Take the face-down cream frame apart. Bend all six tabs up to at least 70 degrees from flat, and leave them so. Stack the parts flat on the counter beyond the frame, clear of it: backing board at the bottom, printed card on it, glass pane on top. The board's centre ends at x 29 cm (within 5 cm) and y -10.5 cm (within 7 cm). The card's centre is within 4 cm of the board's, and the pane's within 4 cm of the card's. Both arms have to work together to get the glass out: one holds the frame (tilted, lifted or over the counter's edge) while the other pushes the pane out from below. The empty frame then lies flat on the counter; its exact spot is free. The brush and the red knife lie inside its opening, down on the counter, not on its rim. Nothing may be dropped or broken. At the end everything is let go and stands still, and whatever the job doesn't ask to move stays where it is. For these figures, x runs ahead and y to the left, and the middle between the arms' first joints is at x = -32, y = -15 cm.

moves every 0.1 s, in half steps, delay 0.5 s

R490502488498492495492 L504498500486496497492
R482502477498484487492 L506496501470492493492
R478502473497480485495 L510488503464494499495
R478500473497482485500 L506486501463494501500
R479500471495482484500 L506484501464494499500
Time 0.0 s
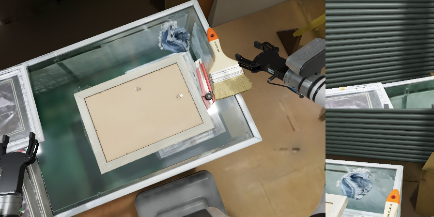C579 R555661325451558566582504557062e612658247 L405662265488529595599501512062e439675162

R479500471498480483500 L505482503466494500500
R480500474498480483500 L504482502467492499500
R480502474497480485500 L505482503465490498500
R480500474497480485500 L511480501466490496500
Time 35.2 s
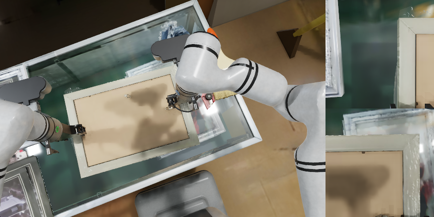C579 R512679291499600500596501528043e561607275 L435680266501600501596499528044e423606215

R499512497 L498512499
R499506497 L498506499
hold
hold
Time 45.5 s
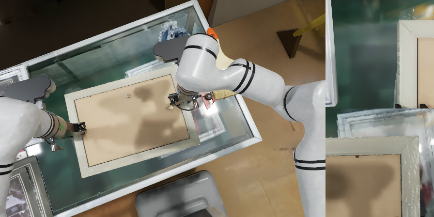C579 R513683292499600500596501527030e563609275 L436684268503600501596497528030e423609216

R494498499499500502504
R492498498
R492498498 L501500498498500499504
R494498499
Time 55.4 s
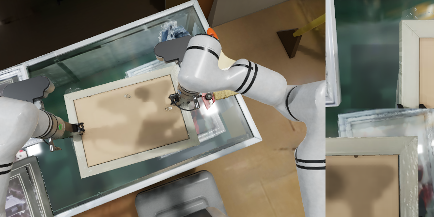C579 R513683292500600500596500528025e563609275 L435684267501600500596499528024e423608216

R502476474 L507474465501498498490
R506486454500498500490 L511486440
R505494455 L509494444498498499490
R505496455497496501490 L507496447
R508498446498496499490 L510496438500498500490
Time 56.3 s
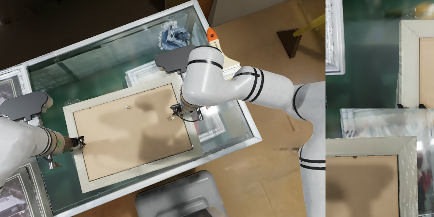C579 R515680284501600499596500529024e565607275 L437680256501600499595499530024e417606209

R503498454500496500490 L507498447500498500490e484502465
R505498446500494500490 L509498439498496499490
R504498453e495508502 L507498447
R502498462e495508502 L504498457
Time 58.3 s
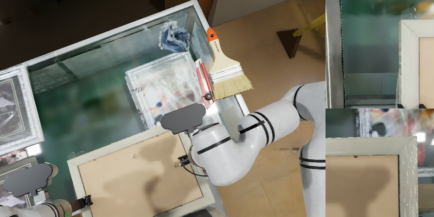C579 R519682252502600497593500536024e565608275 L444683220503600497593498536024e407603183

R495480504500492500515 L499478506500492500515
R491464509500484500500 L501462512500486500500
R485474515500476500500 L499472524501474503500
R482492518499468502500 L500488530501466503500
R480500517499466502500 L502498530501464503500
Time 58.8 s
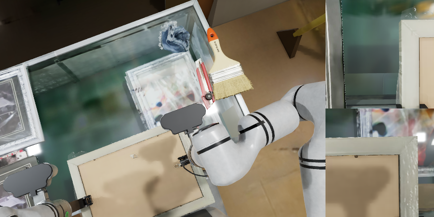C579 R519682252501600496593500536035e565608275 L444683220503600497593498536035e407603183

R480500517500466500500 L504498531501464503500
R478500516500466500500 L506498532499466502500
R478502516500466500500 L505498534499466502500
R480502517500466500500 L504498531501466503500
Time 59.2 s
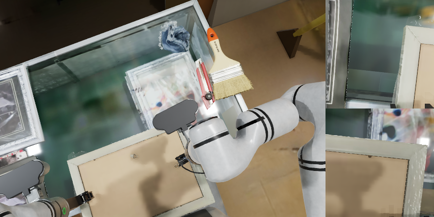C579 R516677253501600496586501550043e563606275 L444678222504600496587499550044e408600185

R480502517500466500500 L504498531501466503500
R480502517500468500500 L504498531501466503500
R482502518500468500500 L506498532499466502500
R482502518500466500500 L506500532500466500500
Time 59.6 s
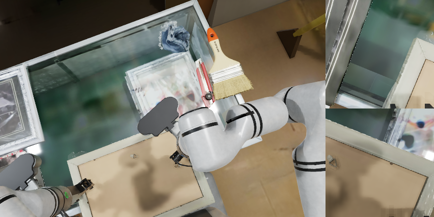C579 R512677257501600496570503572043e560608274 L445678228503600496570501572044e410600190

R480502517500466500500 L504500531502464501500
R480502517500466500500 L504498531501464503500
R480502517500466500500 L504498531499466502500e512508529
R482502518500466500500 L504498531499466502500e512510529
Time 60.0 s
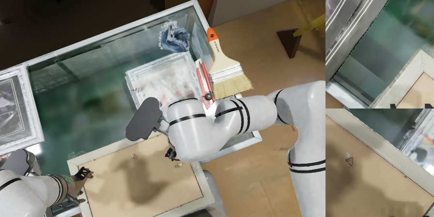C579 R507677260501600495548504588043e556609274 L445678234502600496548502588044e412600195

R483502516500466500500 L505500530499464502500
R480502517500466500500 L505500530499466502500
R480502517500466500500 L505498530499466502500
R481500515500470500500 L504498527499468502500
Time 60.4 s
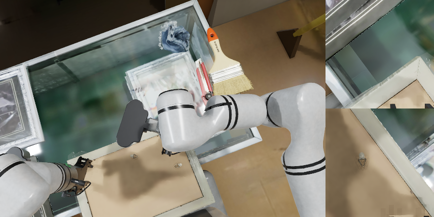C579 R501678263501600495519504598043e552609272 L446678241502600497520503598044e414600201

R485500512500476500500 L503498524501474503500
R488502510501480498500 L501500519501478503500
R495502506501490498500 L502500513500488500500
R495500506500490500500 L501498512500488500500
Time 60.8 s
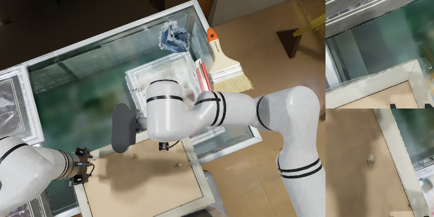C579 R498678266501600495495505600043e548609271 L447679246502600496496504600044e417601205

R493500510500484500500 L502498514500484500500
R490502511502482501500 L501498516499482502500
R491502509502484501500 L501500516499482502500
R497500505501492498500 L502498510502490501500
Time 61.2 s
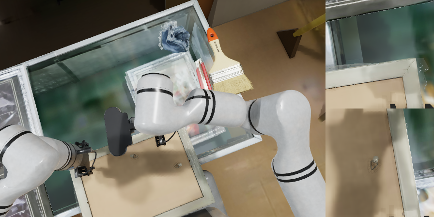C579 R494678268502600495478505597043e544609269 L448679250502600496477504597044e419601209

hold
hold
hold
hold
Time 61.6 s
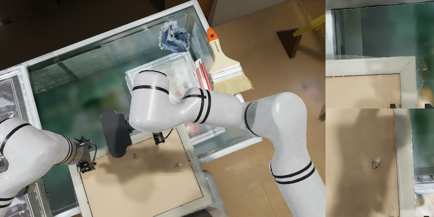C579 R492678270501600496466504594043e543609268 L448679252503600496467505594044e420601210

hold
hold
hold
hold
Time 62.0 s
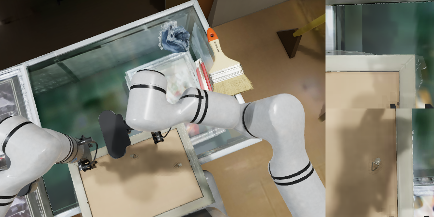C579 R492678270502600496465504593043e542608268 L448679253502600496464504593044e421601211

R501508498 L501508498
R499516497 L501516498
R500518496 L500518496
R502516496 L501518494
R501512498 L501516494
R500514500 L500516496
R500516500 L499518497
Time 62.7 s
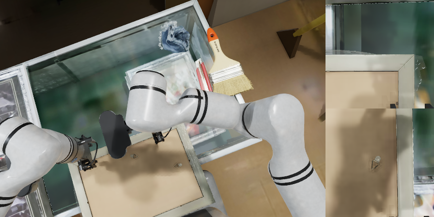C579 R492679270502600496464504593043e542609268 L448679253502600497464503593044e420601211

R501510498 L501512498
L502506496
L501504498
L501504498
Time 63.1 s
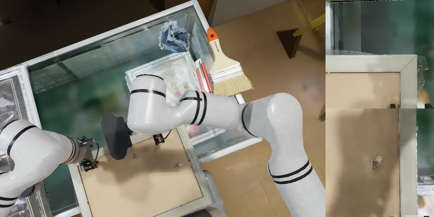C579 R492682269502600496464504593043e542611268 L448682253502600497464503593044e420602210

hold
hold
hold
hold
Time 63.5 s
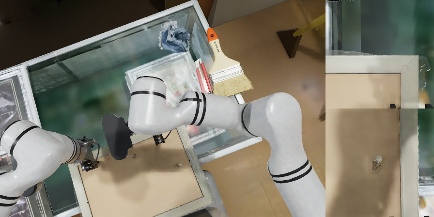C579 R493683269502600496464504593043e542611269 L448683253502600497464503593044e419603210

hold
hold
L499504497
L499504497
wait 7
R500500500500500500478 L499500497497500501477
R500500500500500500478 L499500497497500501477
R502500501500500500486 L499500502500500500486
R502500501500500500493 L499498502502502501493
R502500501500500500493 L499498502502502501493
R502500501500500500493 L501498503500500500493
hold
hold
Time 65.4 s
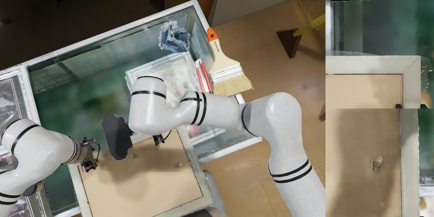C579 R492683269502600496465504593029e543612269 L448684252502600496464505593028e420603211

hold
hold
R500498500493500496490 L499498502493500496490
R500498500483500493490 L499496502485500494490
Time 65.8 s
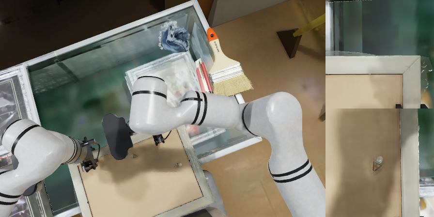C579 R492683269502600496465504593029e543612269 L448684252502600496464505593029e420603211

R501498498480500492504 L501496498481500493490
R502498496480500490500 L502496496481500493490
R503498495490502493490 L503498495487500495490
R499498493 L505500496494500499495
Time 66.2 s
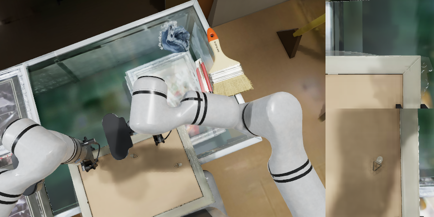C579 R492683269502600495464505593029e542612268 L448684252503600495464506593029e420603212

L505500498
L504500497
hold
R498500499500500500507
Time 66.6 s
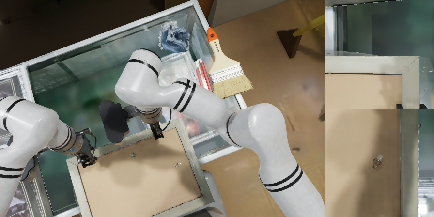C579 R493683270507598483465519592025e535611264 L448683253507598484465517592023e425605217

hold
R498498499500500500518 L501498498500500500521
R498498499500500500518 L501498498500500500521
R500498500500498500512 L500498500500500500513
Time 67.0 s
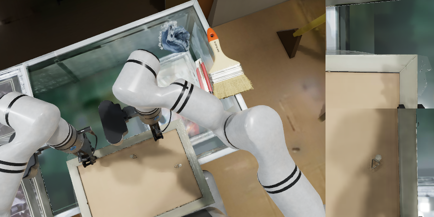C579 R493683269508598482466519592025e534611263 L448683252507598482465519592020e426605218

L500496500
R500502500507500504500 L500498500510500503500
R500504500515500506500 L499502502517500507500
R504504502518498509500 L494504499519500507500
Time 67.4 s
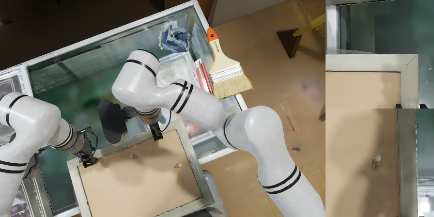C579 R493683269508598482466519592035e534611263 L448683252507598482465519592034e426605218

R503504504518498509500 L494502499519500507500
R503502504511498506500 L496500500512500504500
L496500500
L497500501
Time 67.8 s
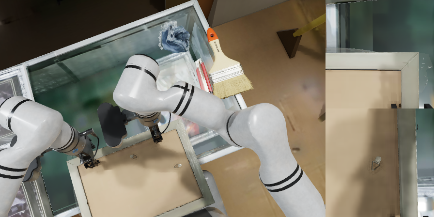C579 R492683269506599486466515593041e536611265 L449683252506599486464515592041e424605216

hold
hold
hold
hold
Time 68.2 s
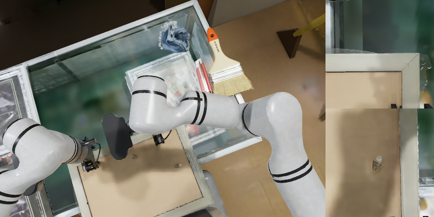C579 R492683269502600496465505593041e543612269 L449684252502600496464505593041e420603211

hold
L497502501
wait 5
R500500500501500498480 L499502502500502500479
R500500500501500498480 L499502502500502500479
R500500500500498500487 L500502500500500500487
R499500497500498500493 L501502498500500500493
R499500497500500500493 L501502498500500500493
R499498497500500500493 L501502498500500500493
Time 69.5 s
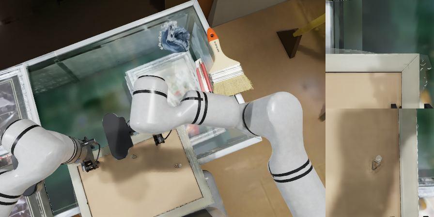C579 R492683269502600496465505593038e543612269 L448684252502600496464504593038e420603211

hold
hold
hold
hold
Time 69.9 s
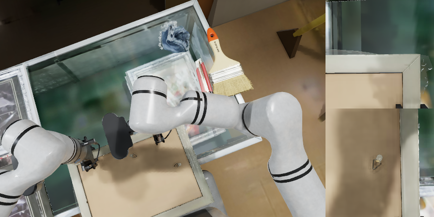C579 R492683270502600496465504593029e543612269 L448684252502600497464504593028e420603210

R499498497488500496490 L501500498487500495490
R501496498480500492490 L500498500473500491490
R501496498476502490490 L503498499470500489490
R503496495474500489504 L506496497470498489504
R501498494486502493500 L506498497480498494500
R498500490495504497500 L509500500494500499500
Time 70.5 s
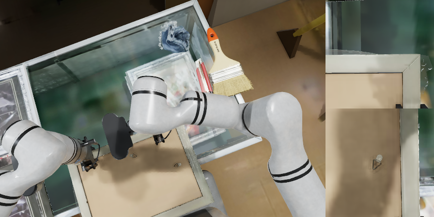C579 R492683270502600495464506593029e541611268 L448684252503600495464505593028e421603212

R498500495 L507498499
L503498499
hold
L503498499
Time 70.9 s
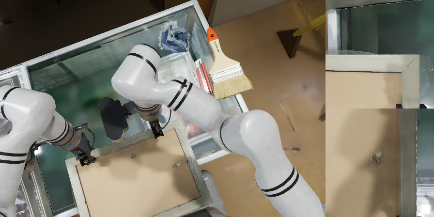C579 R493682270508598480465521591022e532610261 L447683252510597477465525590025e428606220

L503498499
L503498499
L503498499
hold
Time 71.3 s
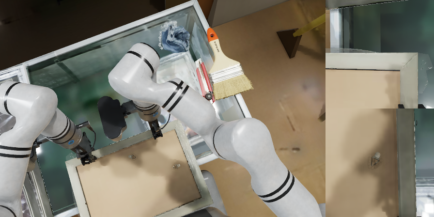C579 R493682270508597479466523591022e529610258 L448683252510597476465526590022e430607222

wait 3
R500500500500500500520 L502500501500500500520
R500500500500500500520 L502500501500500500520
R500498500500500500513e489498487 L500498500500498500512
Re487496486
R499502502510500503500e544506541 L496502500513500505500
R496504500521500507500e571510562 L493504501524500510500
R498504504524496510500 L488506498528500510500
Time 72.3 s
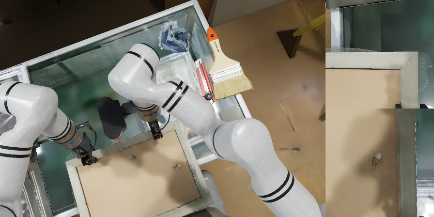C579 R492682269508597479466523591034e529610258 L448683252510596476466526590034e430607222

R499504506524496510500 L485506499530500511500
R499502506514498507500 L488504498519500507500
R502500505505500503500 L489502499505500503500
R501500507 L491502500
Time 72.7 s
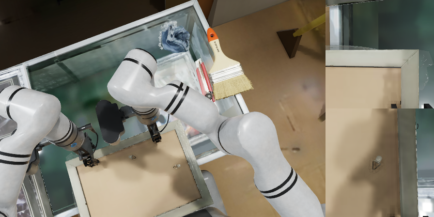C579 R492683269507598483466518592041e532610261 L449683252508598481465521591041e427606219

R500500504 L493502501
R500500504 L495502502
R500500504 L497502501
R500500504 L497502501
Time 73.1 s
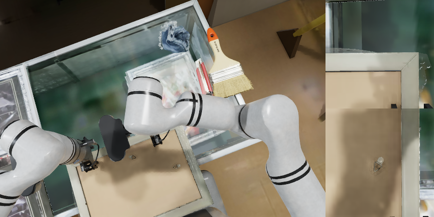C579 R491683268502600495464505593041e541611268 L448684252503600496465504593041e419603210

R500500504 L497502501
R500500504 L497502501
L497502501
L497502501
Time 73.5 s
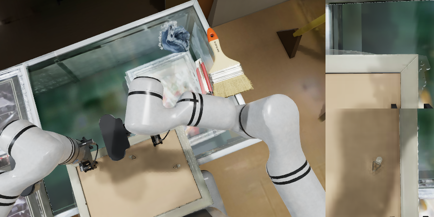C579 R491683269502600496464505593041e541611268 L447684252502600496464504593041e419603210

L497502501
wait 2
R500500500500500500479 L497502501500500500479
R500500500500500500479 L497502501500500500479
R500500500500500500487 L499502502500500500487
R500500500500500500493 L499500502500500500495
R500500500500500500493 L500500500500500500495
R500500500500500500493 L500500500500500500495
L500500500500500500505
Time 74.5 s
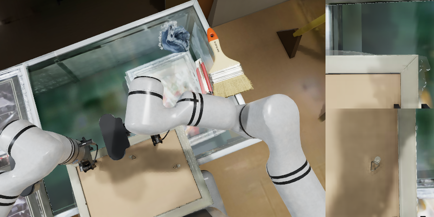C579 R491683269502600496465504593031e541611268 L447684252502600496464504593030e419603210

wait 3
R500500500490500497490
R500498500480500492490
R501498498476502490490
R500498496476502490490
R500498496486502493504
R500500491494502495500e469496468
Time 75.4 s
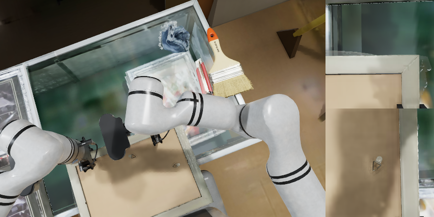C579 R491683269502600495464506593028e540611267 L447684252502600496464504593025e419603210

R498500490
R498500495
R500500496
R500500496
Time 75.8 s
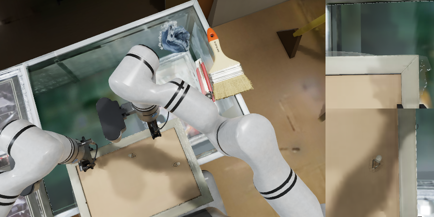C579 R491683270507598480465521591022e530610259 L447684252502600496464504593025e419603210

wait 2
R499500497500500500522
R499498497500500500522
R499498502500500500514
R500498504
R500500504512500504500
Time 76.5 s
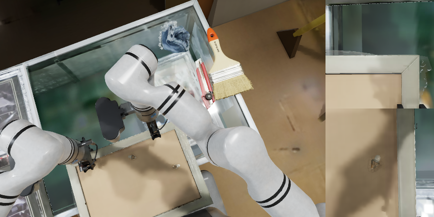C579 R491683270508597479466522591020e526609255 L447684252502600496464505593025e419603210

R499504502521500507500
R504504505527496514500e597512578
R507504508528498515500e576508553
R504502509516498508500
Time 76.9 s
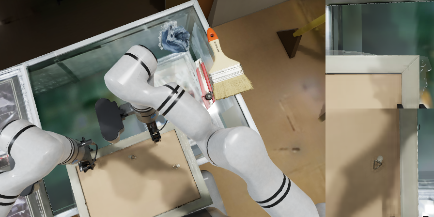C579 R491682269508597479465523591041e527609256 L447684252502600496464505593025e419603210

R502500510505500503500
R500500509
R500500509
R499500506
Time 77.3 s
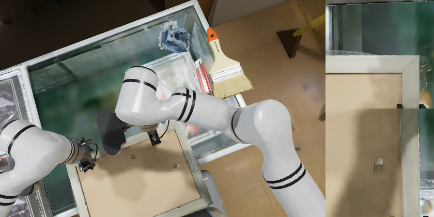C579 R491683268504600492465509593041e538611266 L447684252502600496464505593025e419603210

R499500506
R499500506
R499500506
R499500506
R499500506
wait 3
R501500503500500500478
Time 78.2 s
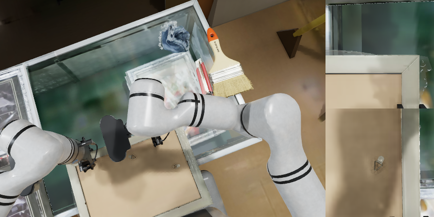C579 R491683268502600496464504593042e542611268 L447684252502600496464505593025e419603210

R501500503500500500478
R500500500500500500487
hold
hold
hold
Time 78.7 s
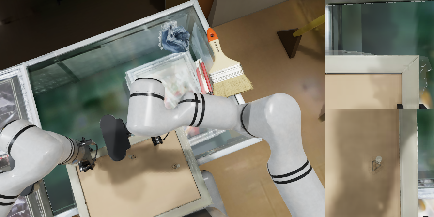C579 R491683269501600497465504593038e542611268 L447684252502600496464505593025e419603210

R500500500500500500506
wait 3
R500498500500500500538 L500500500500500500504
R500498500500500500538
R506470501498498512526
R515444501495496527507
R529452501494490533500
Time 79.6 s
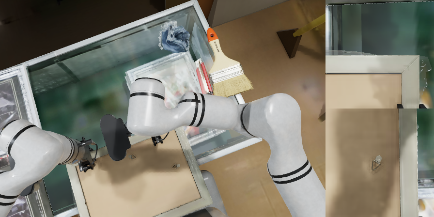C579 R491683269501600497465504593025e542611269 L447684252502600496464505593025e419603210

R538474497492484532500
R543488491491482531500 L500502500493500496500
R543492491489482530500 L500502500485500494500
R544496489490480528500 L503504499482500495500
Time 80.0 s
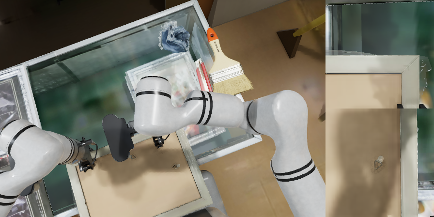C579 R492677268492600495462502593061e550611271 L447684252502600496464505593025e419603210

R542496488490480528500 L504504497480500494500
R544496485491480531500 L504504497481500493500
R544496485491482531500 L504504497481498493490
R546500481493484530500 L504502497488498496490
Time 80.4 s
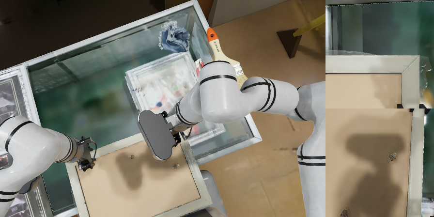C579 R499673267471595486449497586061e572616276 L446684252504600491465510593025e421604212

R544500476495484531500 L505502498
R545500469497486532500 L504502497
R544502467498488535500e569578432 L504502497
R545506458502490535500e567584415 L504502497498500499504
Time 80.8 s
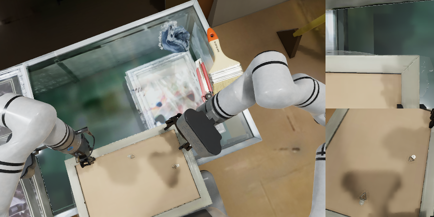C579 R506672264455586476438490578061e590625274 L446684252509598481465521591025e425606218

R546508452507494535500 L504502497
R543508448510498537500 L504502497498502499490
R540512449511502535500 L504502497
R539510446511502535500 L504502497
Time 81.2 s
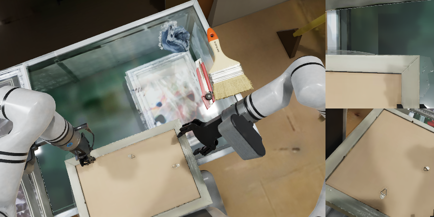C579 R515671259439573469433474570061e606638264 L447684252509597478465524590025e428607220

R539508446511502535500 L504502497
R537508447510502537500 L504502497
R537508447510502537500 L504502497
R533510454510504537500 L504502497e503490499
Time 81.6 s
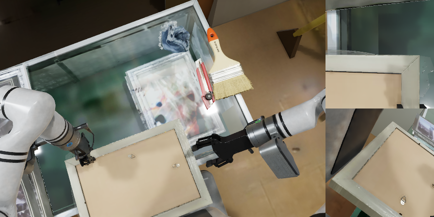C579 R524672250424558471439451563061e617653243 L447684252510597478465524590025e428607220

R528514460510504537500 L504502497e503490499
R516528474510504537500
R505542487511504535500 L504502497
R492554498513502536500 L504502497
